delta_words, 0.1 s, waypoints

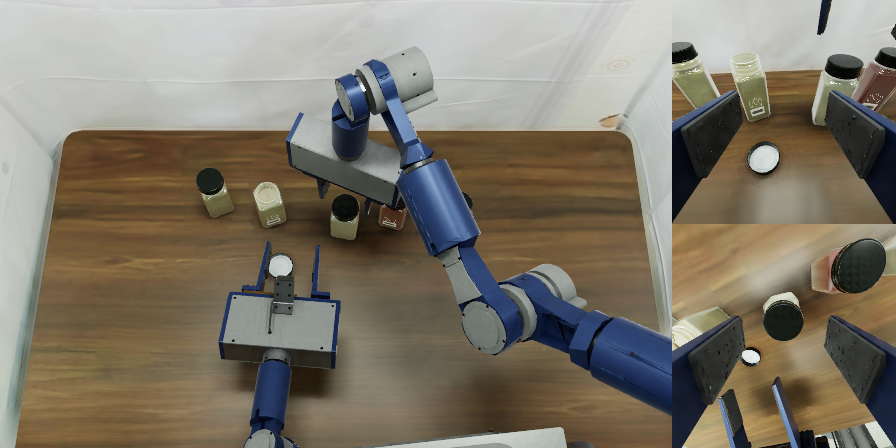R 16 1065 398, 0 100 0, 92 0 -40, 61. L -63 1104 320, 8 39 92, 100 -1 -9, 64. Camera 1205, 0 95 32, 100 0 0

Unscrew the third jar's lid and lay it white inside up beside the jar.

R up 1 tipaway 0 open 1 L right 41 down 18 away 12 ccw 1 tipright 1 open 1
